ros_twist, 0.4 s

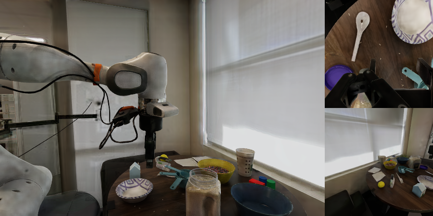R 359 -48 185, 0 14 -99, 41 90 13, 64. Camera 165 -540 392, 45 89 -5, 89 -45 -2

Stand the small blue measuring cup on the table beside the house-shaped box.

twist: {linear: {x: 0.084, y: 0.079, z: -0.044}, angular: {x: -0.05, y: 0.06, z: -0.32}}
gripper: {position: 0.057}
